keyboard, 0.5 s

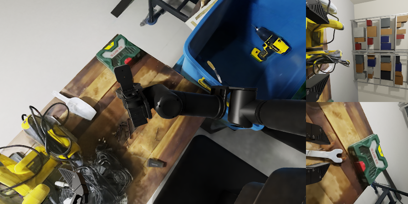R -108 705 287, -26 79 56, 93 6 35, 44. L -283 495 -53, -69 28 67, 70 0 72, 108. Camera 764, 0 95 30, 100 0 0

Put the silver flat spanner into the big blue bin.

R> a4 f34 w7 x6
